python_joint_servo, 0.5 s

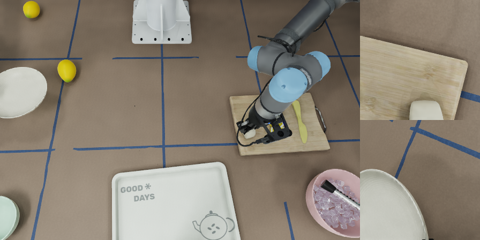R joints 72 -84 82 -75 163 -8, 473 -577 114, -26 45 -85, 42 -74 -52, 5. L joints -47 -121 -82 -103 -121 -70, 559 300 37, 0 0 -100, 26 -96 0, 28. Camera 854 -1 801, -41 7 -91, 6 100 5
right.servo_j([1.252, -1.472, 1.439, -1.310, 2.842, -0.137])
right.gripper.move(0.005)
left.servo_j([-0.815, -2.108, -1.433, -1.804, -2.112, -1.215])
left.gripper.move(0.028)

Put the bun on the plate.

right.servo_j([1.011, -1.311, 1.497, -0.952, 2.721, 0.472])
right.gripper.move(0.000)
left.servo_j([-0.860, -2.103, -1.549, -1.667, -2.138, -1.169])
left.gripper.move(0.000)
